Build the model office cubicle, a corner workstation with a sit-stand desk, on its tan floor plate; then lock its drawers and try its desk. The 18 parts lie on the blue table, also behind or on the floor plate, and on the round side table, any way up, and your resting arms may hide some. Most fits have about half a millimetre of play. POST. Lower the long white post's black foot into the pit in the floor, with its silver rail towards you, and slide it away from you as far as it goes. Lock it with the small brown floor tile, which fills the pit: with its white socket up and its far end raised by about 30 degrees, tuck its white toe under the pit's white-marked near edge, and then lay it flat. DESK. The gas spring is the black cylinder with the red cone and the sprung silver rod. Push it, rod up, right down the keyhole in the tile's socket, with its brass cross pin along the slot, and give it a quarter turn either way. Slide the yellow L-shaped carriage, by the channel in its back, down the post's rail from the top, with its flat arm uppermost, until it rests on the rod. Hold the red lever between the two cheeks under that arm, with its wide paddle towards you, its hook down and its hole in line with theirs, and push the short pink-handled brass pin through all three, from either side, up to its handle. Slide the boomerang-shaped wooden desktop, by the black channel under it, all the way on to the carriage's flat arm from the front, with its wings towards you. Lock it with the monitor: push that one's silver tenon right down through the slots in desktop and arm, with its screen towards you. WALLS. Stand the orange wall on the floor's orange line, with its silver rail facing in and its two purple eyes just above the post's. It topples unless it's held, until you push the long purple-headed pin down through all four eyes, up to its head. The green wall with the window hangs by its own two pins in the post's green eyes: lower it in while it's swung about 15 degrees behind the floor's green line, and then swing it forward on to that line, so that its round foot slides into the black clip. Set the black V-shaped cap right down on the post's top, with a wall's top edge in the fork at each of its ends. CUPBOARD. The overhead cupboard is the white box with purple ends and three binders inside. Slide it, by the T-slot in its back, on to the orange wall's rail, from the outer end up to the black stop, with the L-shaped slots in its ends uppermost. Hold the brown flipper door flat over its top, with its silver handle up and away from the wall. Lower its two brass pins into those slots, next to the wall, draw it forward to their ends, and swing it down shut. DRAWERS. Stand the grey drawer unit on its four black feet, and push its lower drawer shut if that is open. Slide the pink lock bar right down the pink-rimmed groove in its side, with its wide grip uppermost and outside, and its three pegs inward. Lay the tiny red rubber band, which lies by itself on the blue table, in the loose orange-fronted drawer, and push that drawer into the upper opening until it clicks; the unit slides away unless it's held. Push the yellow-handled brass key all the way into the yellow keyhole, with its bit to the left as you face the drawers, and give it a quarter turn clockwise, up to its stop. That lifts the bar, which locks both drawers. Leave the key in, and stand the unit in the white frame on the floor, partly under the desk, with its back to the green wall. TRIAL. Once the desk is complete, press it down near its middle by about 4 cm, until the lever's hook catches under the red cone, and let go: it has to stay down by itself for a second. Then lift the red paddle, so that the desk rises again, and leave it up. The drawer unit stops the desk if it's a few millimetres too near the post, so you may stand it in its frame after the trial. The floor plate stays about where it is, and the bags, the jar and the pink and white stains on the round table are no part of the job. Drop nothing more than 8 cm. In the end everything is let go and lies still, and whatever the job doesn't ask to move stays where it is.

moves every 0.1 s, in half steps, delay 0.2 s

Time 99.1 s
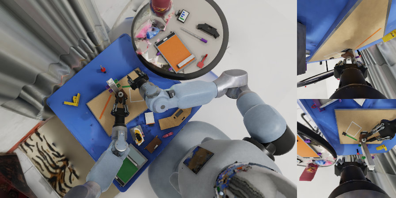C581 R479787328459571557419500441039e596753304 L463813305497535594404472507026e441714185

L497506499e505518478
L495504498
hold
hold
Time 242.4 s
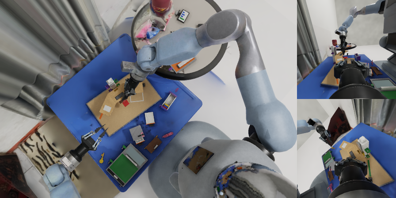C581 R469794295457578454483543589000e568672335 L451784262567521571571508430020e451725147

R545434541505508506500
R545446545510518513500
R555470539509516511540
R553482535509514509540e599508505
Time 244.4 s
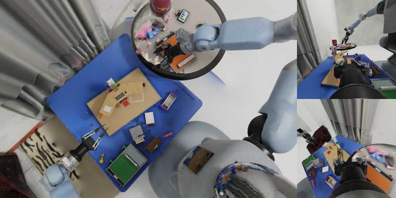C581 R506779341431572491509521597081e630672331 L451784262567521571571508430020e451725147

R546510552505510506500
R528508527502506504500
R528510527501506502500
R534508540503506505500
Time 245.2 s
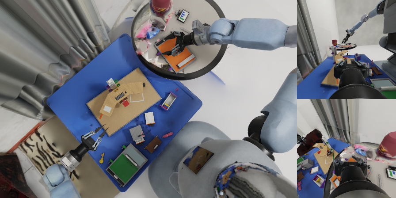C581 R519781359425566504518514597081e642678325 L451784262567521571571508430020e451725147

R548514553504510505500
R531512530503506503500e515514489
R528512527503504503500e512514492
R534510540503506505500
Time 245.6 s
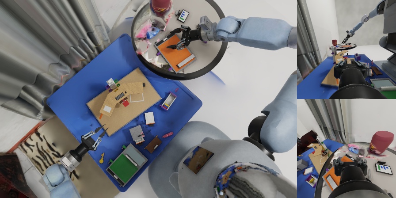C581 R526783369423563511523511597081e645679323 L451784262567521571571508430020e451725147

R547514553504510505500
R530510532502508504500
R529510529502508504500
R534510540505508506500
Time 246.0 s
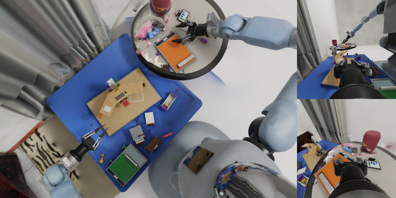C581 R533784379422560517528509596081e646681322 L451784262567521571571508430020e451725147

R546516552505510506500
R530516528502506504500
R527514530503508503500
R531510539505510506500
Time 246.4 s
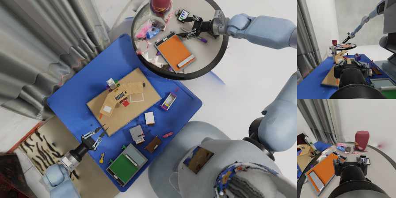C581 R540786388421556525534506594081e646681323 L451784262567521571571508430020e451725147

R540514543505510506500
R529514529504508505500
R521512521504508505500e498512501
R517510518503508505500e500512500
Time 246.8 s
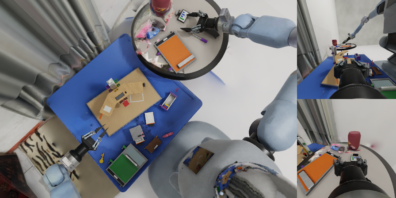C581 R546787397420551533540504592081e645682324 L451784262567521571571508430020e451725147

R517508518503508505500
R515506513503506503500
R508504507502504504500
R504504505502504504500
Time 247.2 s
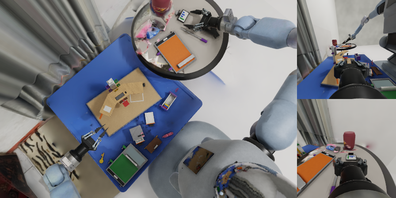C581 R550788402421547539545502589081e644684324 L451784262567521571571508430020e451725147

R503508503
R503508501499502503500
R505504502501502502500
R505506502501502502500
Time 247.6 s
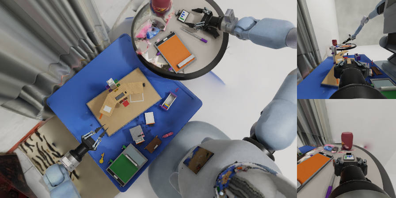C581 R552788404421544543548501588081e643684325 L451784262567521571571508430020e451725147

R502506499
R499506494
R497504493
R497504493
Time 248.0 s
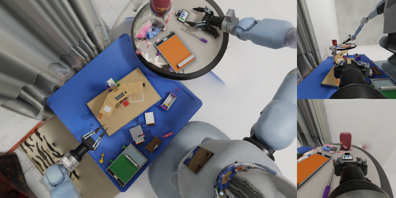C581 R553788406421543545549500587081e642685325 L451784262567521571571508430020e451725147

R497502493
R496502491
R496502491
R496504491
R497504493
R497502493
R497502493
R496502491
R496504491
R496504491
R482512495
R471520498
R472518497499498498500
R480514500
R483512501
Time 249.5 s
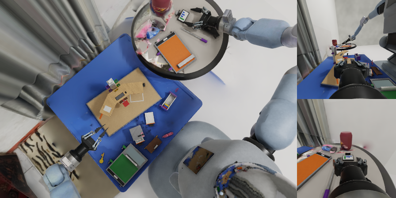C581 R550790406421543545549500587081e639686327 L451784262567521571571508430020e451725147

R482512499
R487510500
R487510500
R490506498
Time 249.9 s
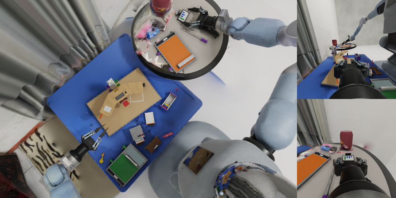C581 R547792408422543545549499587081e636687329 L451784262567521571571508430020e451725147

R490506498e503512497
R488506499e501514497
R490508498
R494508496498500501460
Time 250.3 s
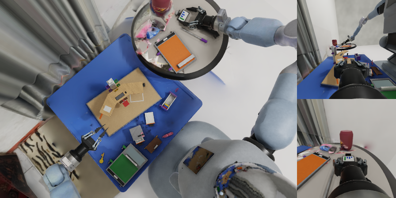C581 R545793409421543545549499587081e635689329 L451784262567521571571508430020e451725147

R495504494498500501460
R497502493498500501460
R495502494498500501460
R494502492498498501460
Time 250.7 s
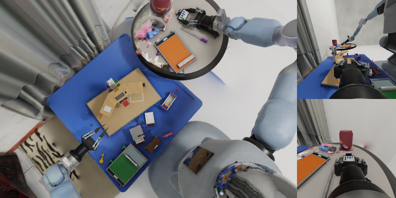C581 R545794409422543545550499587064e635690329 L451784262567521571571508430020e451725147

R496502491498498501460
R497502493
R497502493
R497502493
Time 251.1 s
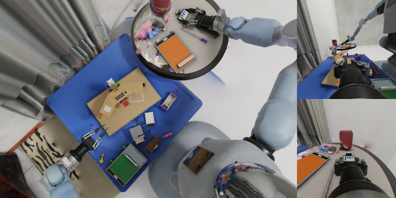C581 R545794409422543545549499587064e635690329 L451784262567521571571508430020e451725147

R497502493
R495502494
R495502494
R497502495
R497502495
R498502496
R498502496
R498502496
R498502496
R498502496
R498502496
R498502496
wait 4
R500472500
R500442500
R507436510510492493490
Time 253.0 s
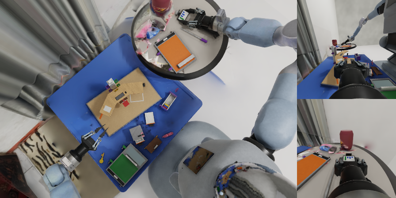C581 R545794408421543544549500587064e635689329 L451784262567521571571508430020e451725147

R508450516518480487490
R508464514522476486490
R514470516523476483490
R508474503522476481490
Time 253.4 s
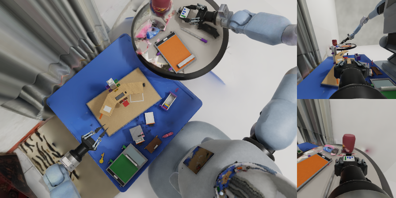C581 R545785408420546540541493591064e640685326 L451784262567521571571508430020e451725147

R501472497523476483490
R491472484521476484490
R487474475521476484490
R479474468522476486490
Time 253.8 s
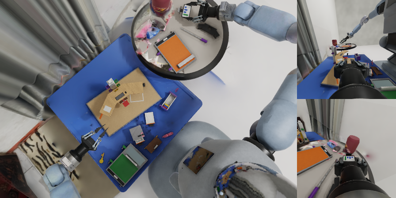C581 R546781407421552531518471594064e643683325 L451784262567521571571508430020e451725147

R474476463521476484490
R468476455521474484490
R462474451522474486490
R460478446521474484490
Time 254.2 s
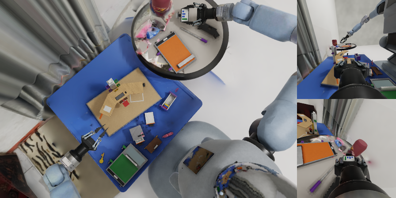C581 R543778399423559525496456590064e647682322 L451784262567521571571508430020e451725147

R457480440521474484490
R469482461512484492490
R471486461510486493490
R470490454517482488490
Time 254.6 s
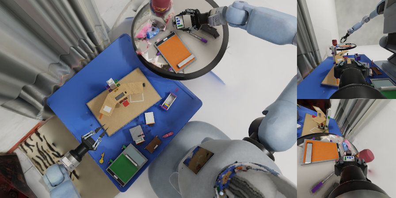C581 R536776388426565520474446580064e649681320 L451784262567521571571508430020e451725147

R465484457514484492490
R464486455514484492490
R463490449517480488490
R461488449513482490490
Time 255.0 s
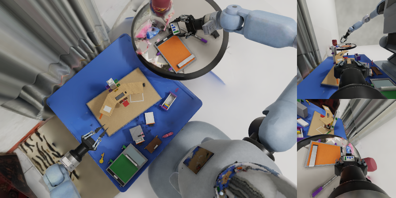C581 R531775380430569519461441571064e649681320 L451784262567521571571508430020e451725147

R460488450513484490490e494510505
R460490446515482489490e490512507
R461494443511482491490
R462496445513482490490
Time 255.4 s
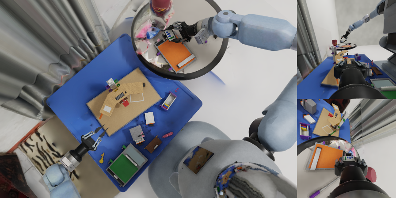C581 R524774370434573518448439559064e648682321 L451784262567521571571508430020e451725147

R460494446517482488490
R457492445513482490490
R455492446513482490490
R456494448517480488490
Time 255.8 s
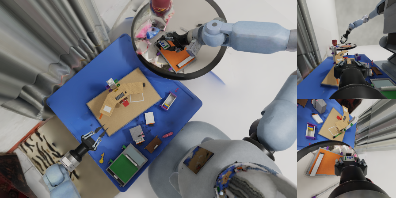C581 R516774358439577517435439546064e644682324 L451784262567521571571508430020e451725147

R457492445515480489490
R458494447515482489490
R455496446515482489490e450514525
R458496447513482490490e449516523
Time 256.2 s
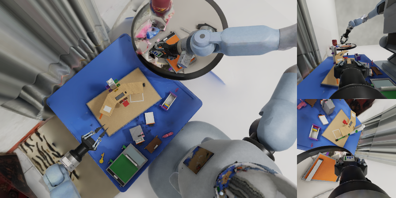C581 R508774347444581517425442530064e636682329 L451784262567521571571508430020e451725147

R459498448513482490490
R456500448516482486490
R456498452515482489490
R456498452515482489490
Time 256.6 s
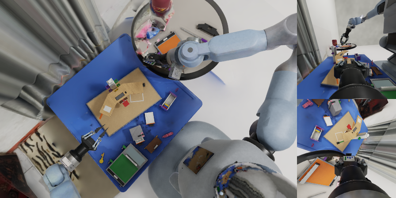C581 R500774336449584519417447514064e624684334 L451784262567521571571508430020e451725147

R457500454516482486490
R458498457513482490490e427510514
R459500464515482489490e427514509
R454504457517480485490
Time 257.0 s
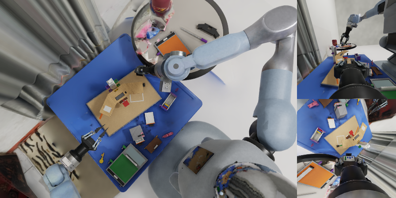C581 R491775325455587521411454497064e607683339 L451784262567521571571508430020e451725147

R458500462513484490490
R460500470515484489490
R455504468519480485490
R461498472514484492490e432508491
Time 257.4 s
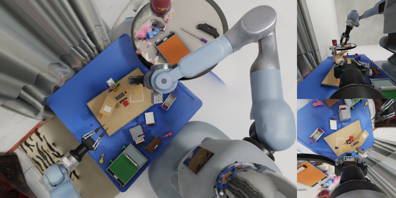C581 R484776316460589524409464481064e590684340 L451784262567521571571508430020e451725147

R463500482516484491490e437512487
R456508472519480485490
R446508463520474482490
R451506479521476484490
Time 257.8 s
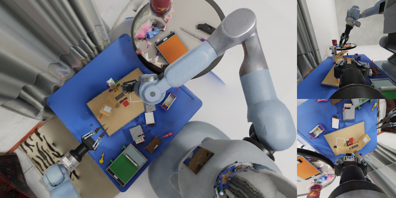C581 R478777311465589529409474468064e577684338 L451784262567521571571508430020e451725147

R468500497514486492490
R471502498513486490490
R470504501517484485490e439472468
R468502497516486491490e444470469
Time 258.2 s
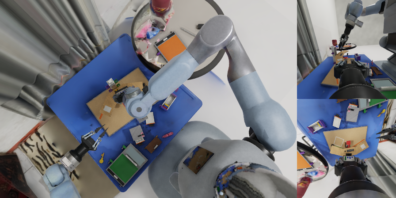C581 R469779303469589534414489450064e558682332 L451784262567521571571508430020e451725147

R478502514507494497490
R486506522
R488506521502500499490
R490506516
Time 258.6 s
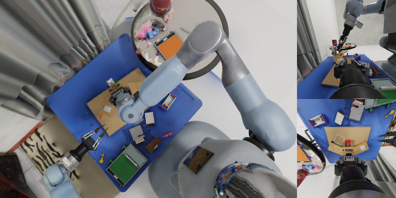C581 R464781303472588538419500442064e549679327 L451784262567521571571508430020e451725147

R491504513
R491504513
R491504513e493492494
R490504511502498499490e491492495
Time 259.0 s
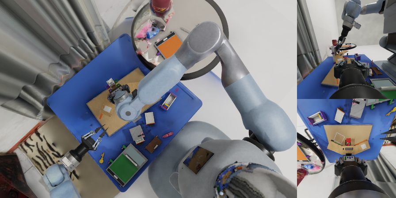C581 R462782305472588539419500442064e548679327 L451784262567521571571508430020e451725147

R492500510
R495496509
R496496506
R496496506
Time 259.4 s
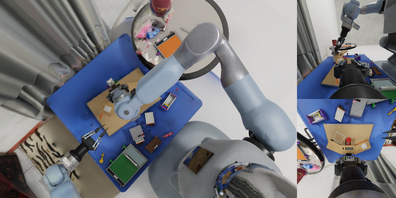C581 R461783306473588539419501441064e547679326 L451784262567521571571508430020e451725147

R496496506
R496496506
R496496506
R498496505
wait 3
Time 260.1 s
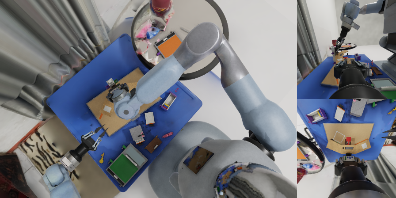C581 R461783307472588539419501441064e547679326 L451784262567521571571508430020e451725147

R499502503502502499490
R498504505
R498506501
R500510500
R501510497
R502506499
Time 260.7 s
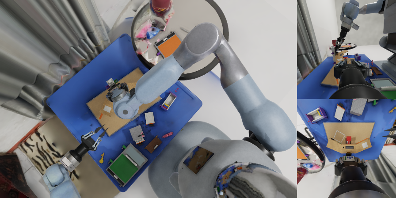C581 R460783308473588540419502441064e547679326 L451784262567521571571508430020e451725147

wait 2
R501506497
R500510496
R501512497
R499512498
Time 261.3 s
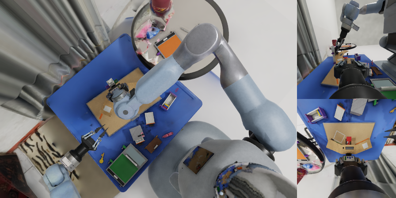C581 R461784308473588540419502441064e547679326 L451784262567521571571508430020e451725147

R500510500
R499512498
R499514498
R500512500
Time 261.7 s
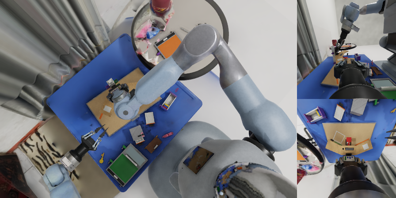C581 R461786308473588540419502441064e546680326 L451784262567521571571508430020e451725147

R502506499
R504506498
R504506498
R504506498
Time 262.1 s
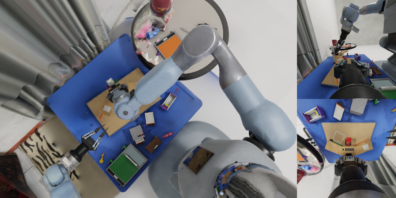C581 R460787308473587540419502441064e546681326 L451784262567521571571508430020e451725147

R504504498
R504504498
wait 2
R502502499500500500514
R502502499500500500509
R502502499500500500507
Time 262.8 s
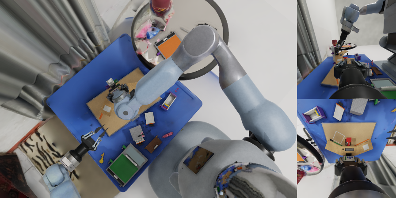C581 R460788308473587540419502441064e546681326 L451784262567521571571508430020e451725147

hold
R497496499
R497496499
R497496499
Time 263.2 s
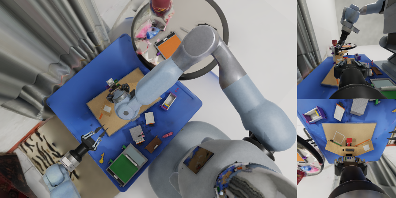C581 R461789308473588540419502442072e546681326 L451784262567521571571508430020e451725147

R497498499
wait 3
R503480492
R510462482
R513450476
R516448477
R515452480505492506500
R514458483512482512500
